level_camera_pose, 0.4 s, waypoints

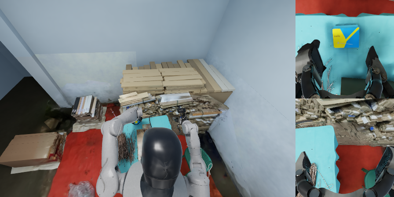R 322 943 617, -9 57 82, 100 2 9, 121. L -96 1068 644, -5 97 25, 98 0 22, 76. Camera 1128, 1 74 67, 100 -2 0
R580736404491557582600502509121 L476767411495597525598500522076

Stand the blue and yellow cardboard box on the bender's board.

L476778414495597525598500522076
